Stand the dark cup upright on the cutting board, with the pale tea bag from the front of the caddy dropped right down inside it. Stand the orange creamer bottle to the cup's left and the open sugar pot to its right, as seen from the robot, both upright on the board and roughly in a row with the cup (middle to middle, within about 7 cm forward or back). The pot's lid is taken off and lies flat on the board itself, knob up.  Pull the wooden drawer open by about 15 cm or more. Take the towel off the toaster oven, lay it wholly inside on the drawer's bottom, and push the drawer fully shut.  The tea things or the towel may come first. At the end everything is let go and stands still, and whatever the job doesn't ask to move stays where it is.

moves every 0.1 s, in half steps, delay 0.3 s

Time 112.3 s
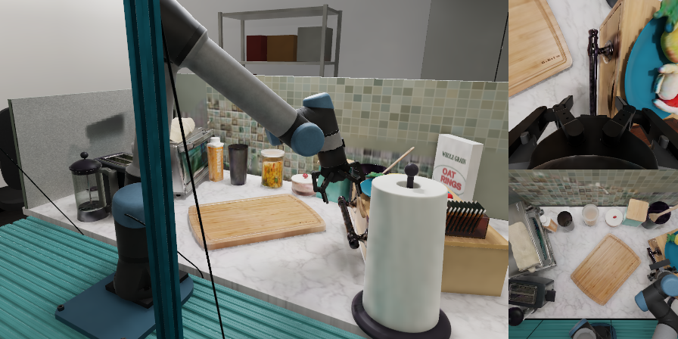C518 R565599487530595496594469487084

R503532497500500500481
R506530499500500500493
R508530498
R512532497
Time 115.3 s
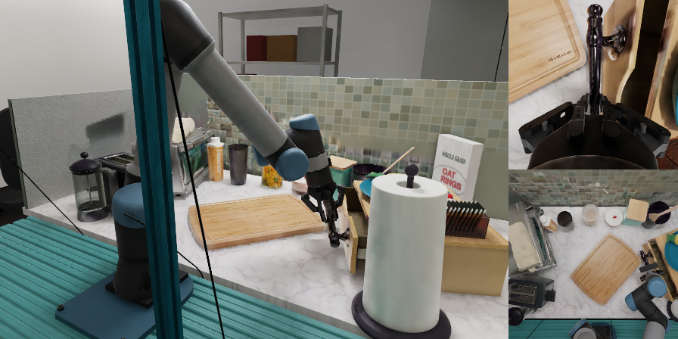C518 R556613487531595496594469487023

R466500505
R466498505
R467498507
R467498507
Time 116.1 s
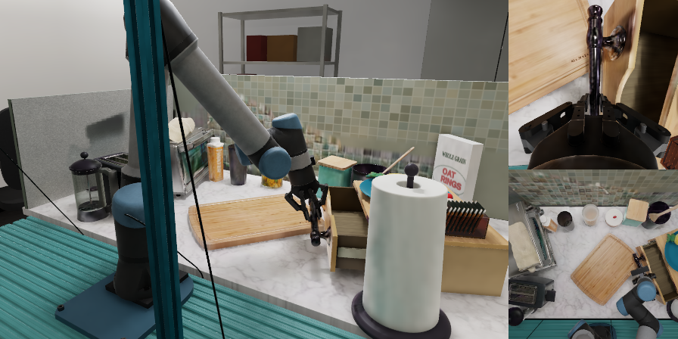C518 R544613489531595496594469487023

R465500507
R467500507
R467498507
R466498505
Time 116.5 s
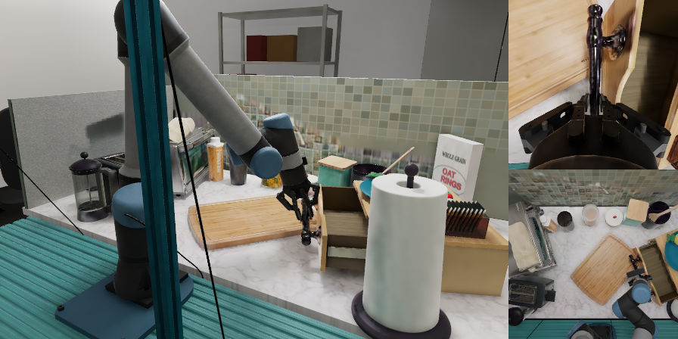C518 R538613490531595496594469487023

R466500505
R466500505
R464500505
R464500505
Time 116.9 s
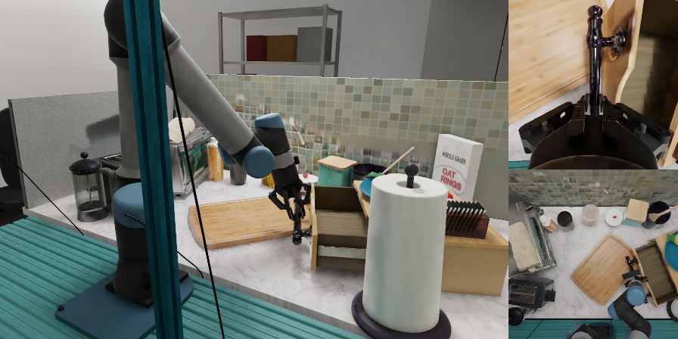C518 R532613490531595496594469487023

R464500505
R466500505
R466500505
R478500504498500500513
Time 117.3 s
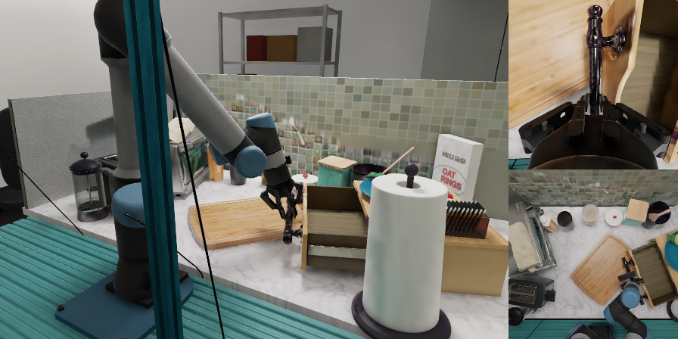C518 R526613491531595496594469487023

R488500501498500500513
R496500501500500500511
hold
hold
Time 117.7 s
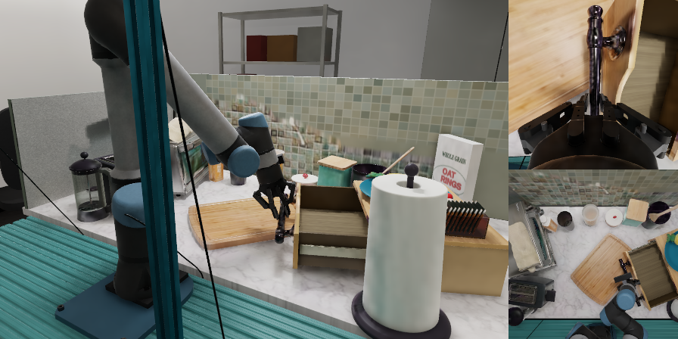C518 R521613492531595496594469487030

hold
hold
hold
hold
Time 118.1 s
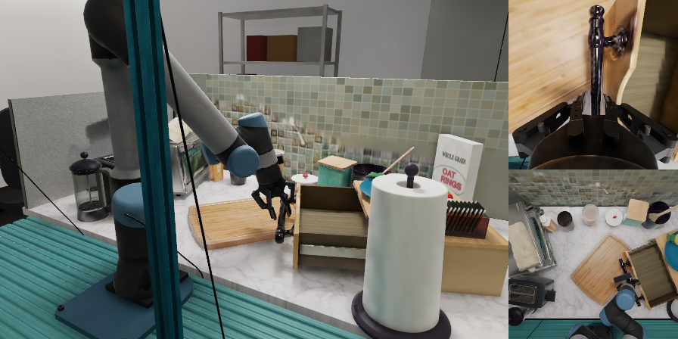C518 R521613492531595496594469487036

hold
R486458502
R474414505
R478376504501502512540
R493370504505506526540
R488370518507508535540
R478374535507508533535
R483420529505504519524
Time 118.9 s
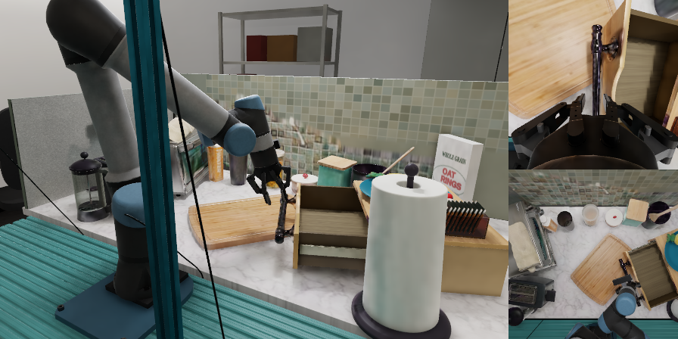C518 R517598492525597496596474486044

R495464514502502508512
R502498501
R504498501
R504498501
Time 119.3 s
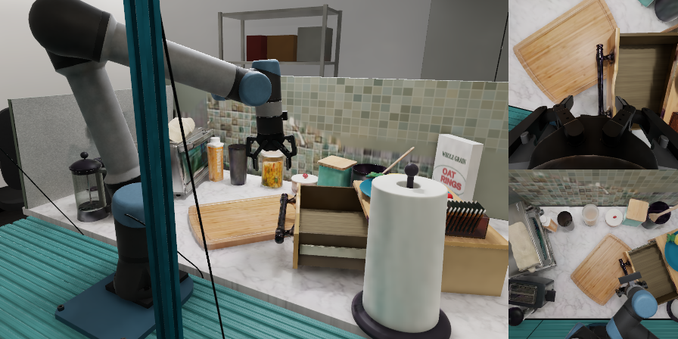C518 R514579496508600498598492481085

R504498501
R502498501
hold
R502494510
R505484534
R503470569502500501500
R501458609
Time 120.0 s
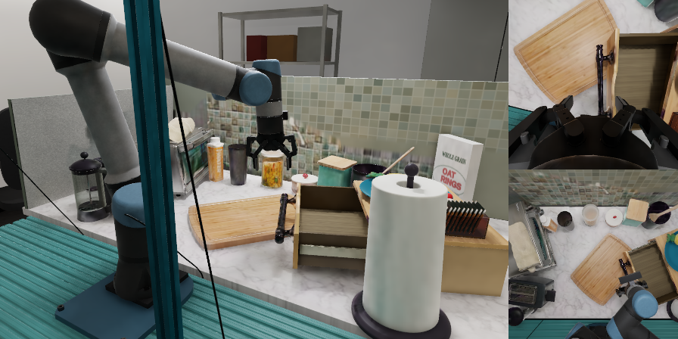C518 R514579497508600499598492481085

R490448647
R474444682503500503500
R448444707
R418446728503502505500
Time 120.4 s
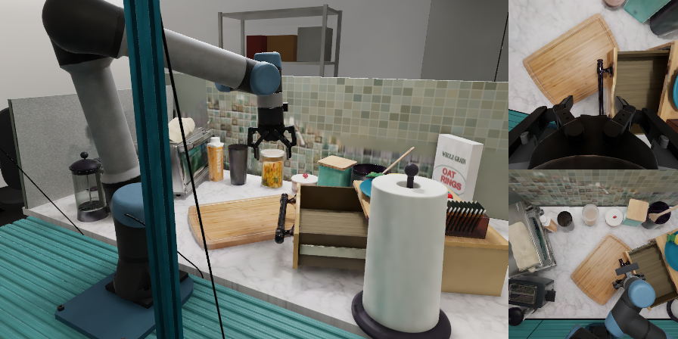C518 R514573511507600500598493481085

R383452736
R348460737500502506500
R317470727
R291480706500500506500
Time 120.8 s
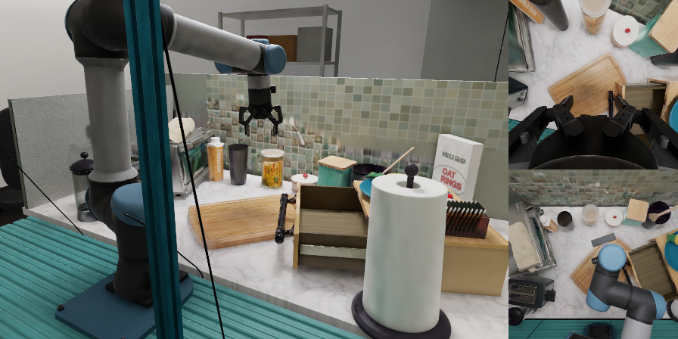C518 R504563549505600502598495480085

R276490679
R271498647497500505500
R284502615
R310506582
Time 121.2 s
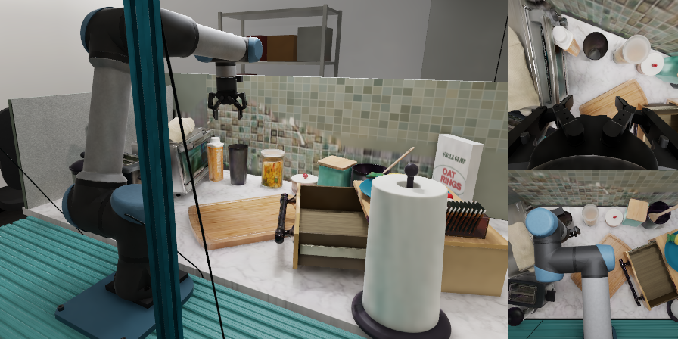C518 R470557590502600502598498480085

R353508554
R407506530
R460504512
R490502501
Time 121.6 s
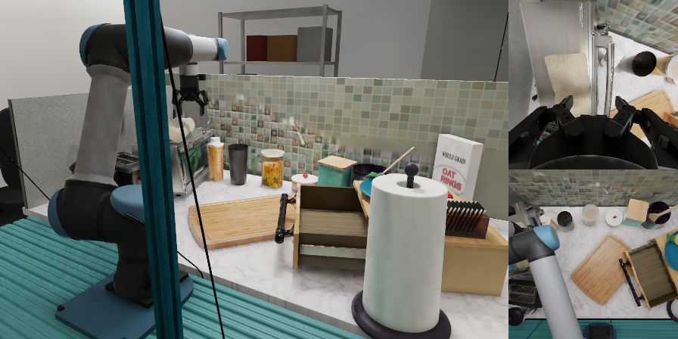C518 R433557610501600501598500480085

hold
hold
hold
hold
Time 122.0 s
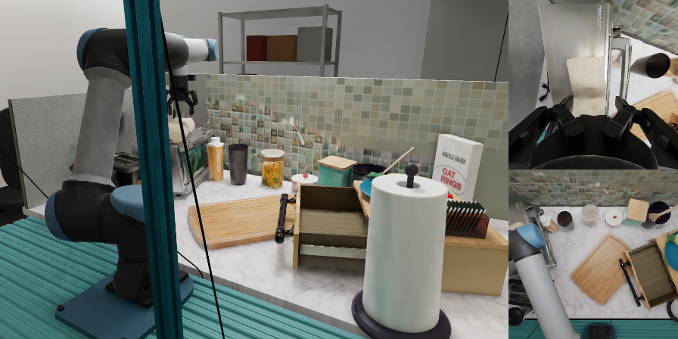C518 R425557613500600501598500480085

hold
R496514499498496500500
R493526498498492500500
R491534496498488500500
R493528496500490500500
R495526497
R498524499
R500524498
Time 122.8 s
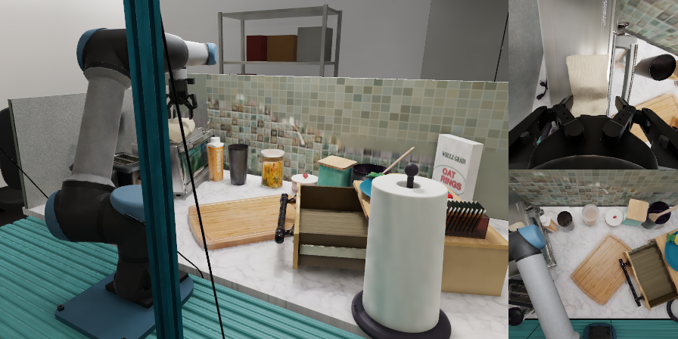C518 R424562613500600500599500485085

R500522498
R500522498
R500520498
R500518498
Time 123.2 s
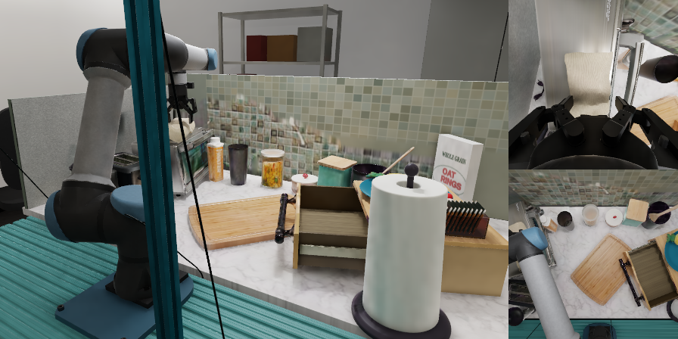C518 R423566613500600500599500486085

R500518498
R500516500
R500516500
R500516498
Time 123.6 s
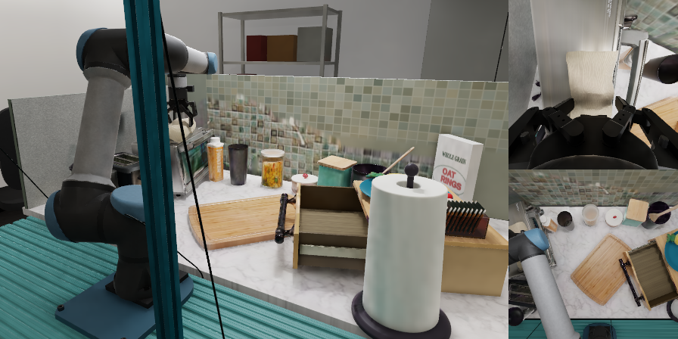C518 R423569613500600500599500486085

R500518498
R500516498
R500514498
R500514498
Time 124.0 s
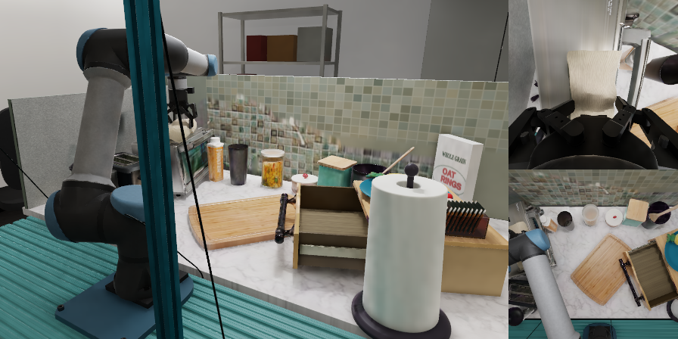C518 R423571613500600501599500486085

R500514498
R500514500
R500514498
R500512498
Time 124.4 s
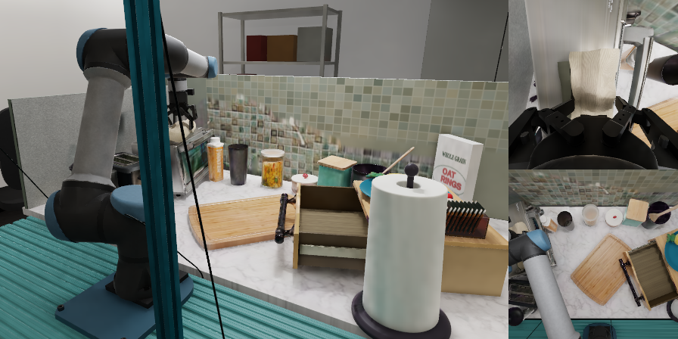C518 R423572613500600501599500486085

R500512498
R500510500
R500504500498500500477
R500498500498500500477
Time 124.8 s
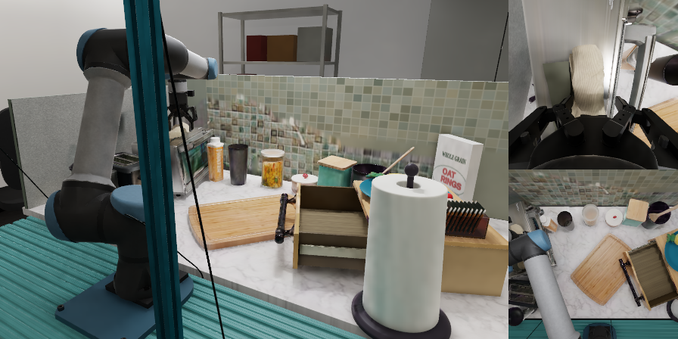C518 R423573613500600500599500486085

R500498500498500500479
R500502500500500500493
hold
hold
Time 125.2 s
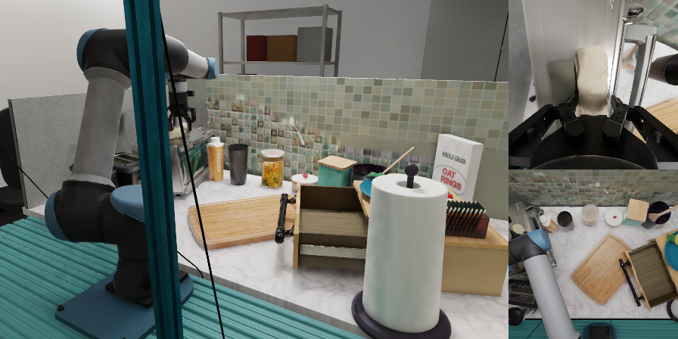C518 R423573612500600500599500486065

hold
hold
R500500500500500500470
R500500500500500500470
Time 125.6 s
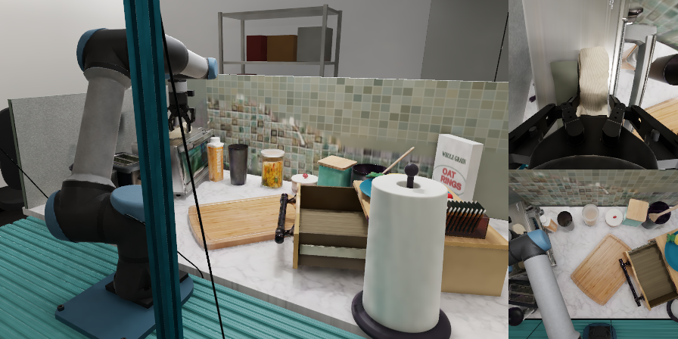C518 R423573613500600500599500486061

R500500500500500500472
R500500500500500500486
hold
hold
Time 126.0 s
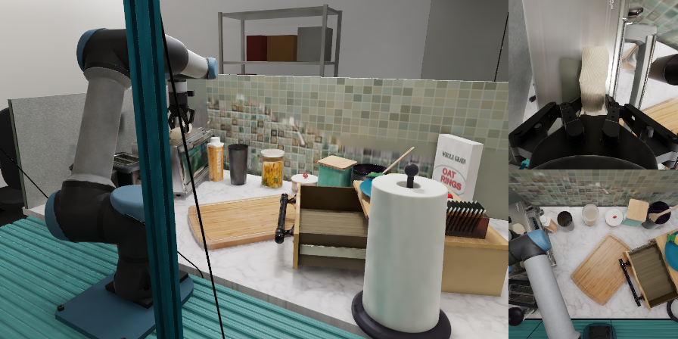C518 R423573613500600500599500486038

hold
hold
hold
hold
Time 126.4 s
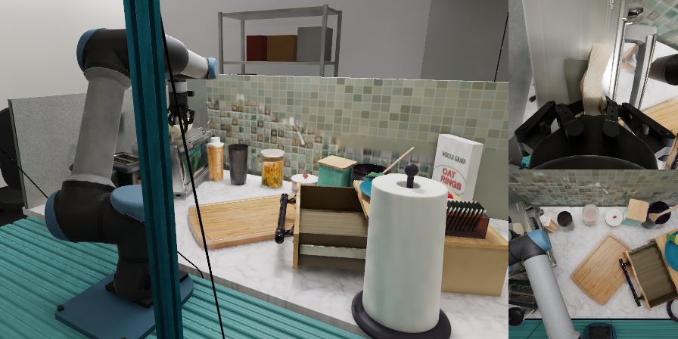C518 R423573613500600500599500486031

hold
R500488500
R500476500
R500450500
R500430502
R500414502
R500410502
R521400484
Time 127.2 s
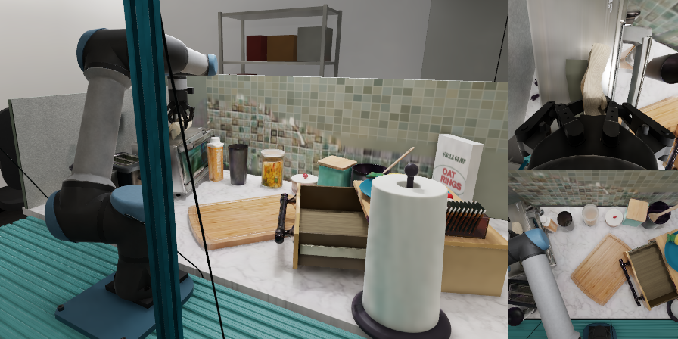C518 R423569612500600499599500486031

R543390466
R567394446
R575404439
R582412432
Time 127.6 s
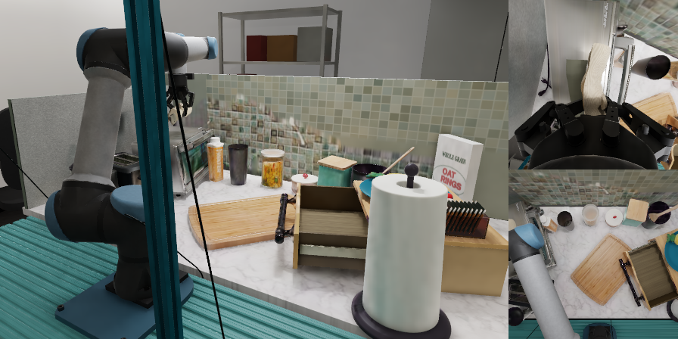C518 R425554611500600499599500486031

R583418429
R582420427
R583422429
R552450454
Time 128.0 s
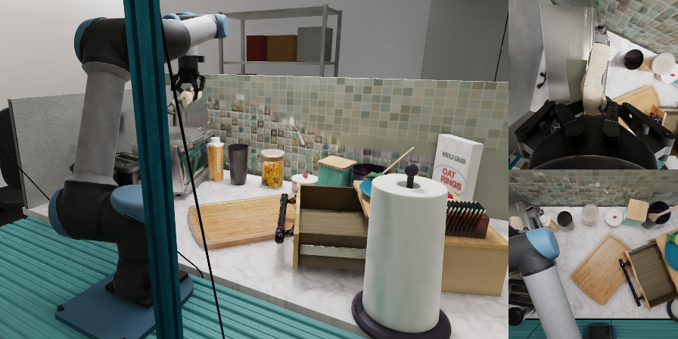C518 R439537600500600500599500486031

R524474479
R500492498
R500492498
R500492498
